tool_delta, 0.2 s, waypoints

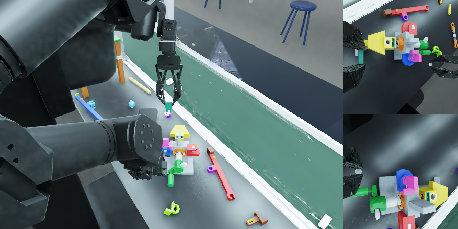R -49 639 458, 8 90 43, 99 -4 -9, 11. L -11 559 698, -2 87 -49, -100 1 6, 26. Camera 717, 0 66 75, 100 0 0

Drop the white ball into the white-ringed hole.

R546519465503487483489 L500500500500500500474
